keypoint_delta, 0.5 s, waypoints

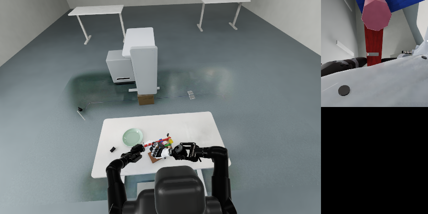R -82 983 471, -66 -9 74, -29 94 -15, 18, tips -26 118 185, -32 163 205, -38 125 157, -59 130 148, -79 136 140. L -47 1176 509, 68 70 -22, 28 2 96, 55, tips 9 104 197, 10 191 202, 23 127 151, 45 133 146, 66 138 140. Camera 1238, -2 76 65, 100 2 0

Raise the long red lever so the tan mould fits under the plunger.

R500500500494518497505483503t500500500i500500500l500500500 L517500495488498454514500542t500500500i500500500
